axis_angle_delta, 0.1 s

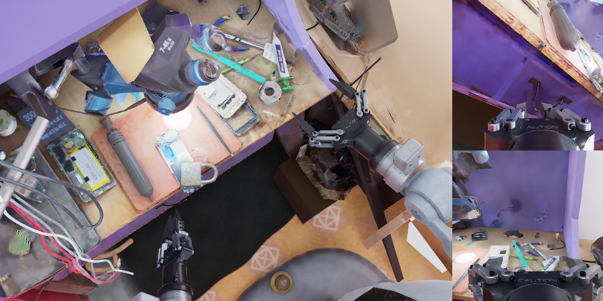R 427 -209 105, 96 15 -23, 16 -99 1, 101. L 404 142 -82, 78 -41 -46, 0 -74 67, 24. Camera 226 121 1025, 21 -14 -97, -55 -83 0

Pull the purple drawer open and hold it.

left position: 0.0 -0.2 0.0; rotation: -0.39 -0.17 -0.91 0.1; gripper: 2.3
